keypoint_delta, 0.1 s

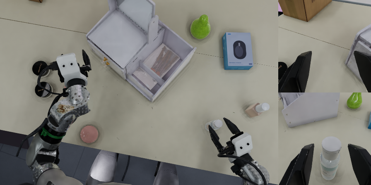R 230 760 77, -41 31 86, 90 1 43, 46. L -195 725 278, -22 35 91, 97 0 23, 58. Camera 853, 0 98 22, 100 0 0

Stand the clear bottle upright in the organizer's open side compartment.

R500500500539501518461499482 L500500500496500499504500501
